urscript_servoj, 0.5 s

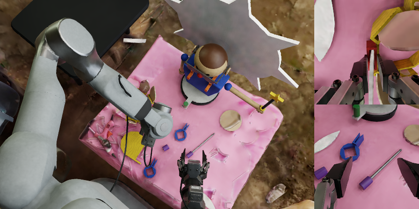R joints -24 42 -77 114 53 2 49, 351 -13 93, 69 41 -60, 56 -82 8, 64. L joints -14 -56 97 -103 36 19 65, 379 207 40, 26 27 -93, -35 92 17, 13. Camera 158 -1 1275, 20 16 -97, 64 -77 0
servoj([-0.4243, 0.7413, -1.3373, 1.9842, 0.9219, 0.0279, 0.8520]) # right
rq_move(91) # right
servoj([-0.2408, -0.9777, 1.6880, -1.7988, 0.6282, 0.3371, 1.1380]) # left
rq_move(222) # left

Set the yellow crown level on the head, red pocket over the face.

servoj([-0.2916, -0.9504, 1.6798, -1.8612, 0.6140, 0.3314, 1.1748]) # left
rq_move(255) # left
